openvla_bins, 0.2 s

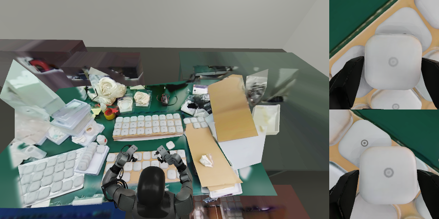R -22 363 980, -36 17 92, 79 -47 40, 64. L -245 376 973, 23 38 90, 79 47 -40, 64. Camera 1029, 1 -65 -76

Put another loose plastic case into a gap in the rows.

128 138 119 128 116 116 166 131 135 119 129 139 139 166
